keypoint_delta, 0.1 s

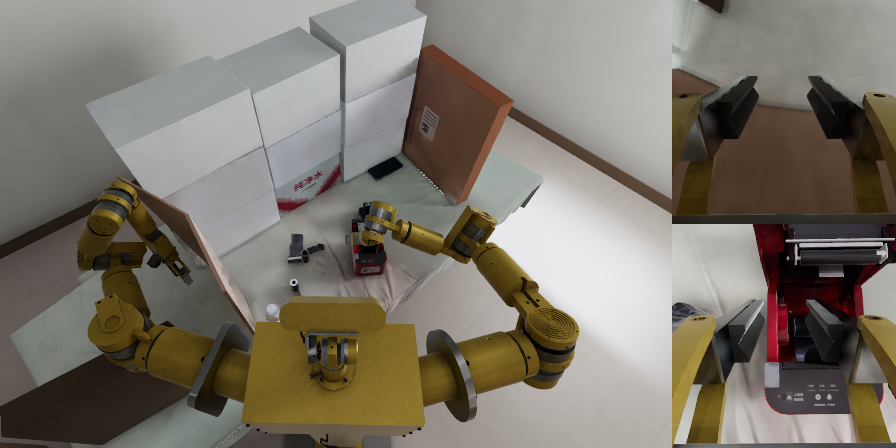R 72 1124 698, -4 86 51, 100 1 7, 37. L -496 1001 488, 4 100 -9, -81 8 59, 45. Camera 1255, -1 83 56, 100 1 0

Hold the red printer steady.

R484545504508506492499506490 L500500500496500503504500497
